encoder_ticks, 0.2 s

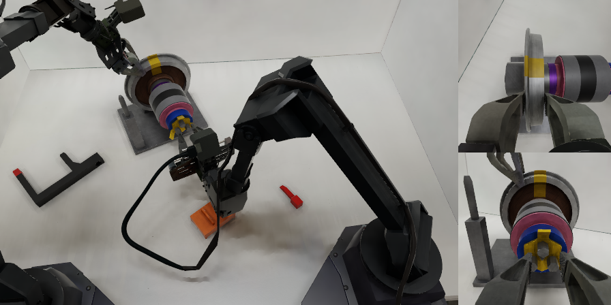R joints 57 44 38 40 -84 -6, 352 30 123, 95 32 0, 32 -95 -1, 25. L joints -7 31 -12 -31 61 77, 516 125 181, 14 -47 -87, -95 -30 1, 23. Camera -119 -3 715, 56 -8 -83, -15 -99 -1
2701,2552,2476,2498,1093,1980,25,1967,2397,1915,1697,2747,2923,23

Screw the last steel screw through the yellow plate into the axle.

2706,2550,2473,2509,1096,1993,26,1967,2397,1915,1697,2747,2923,1
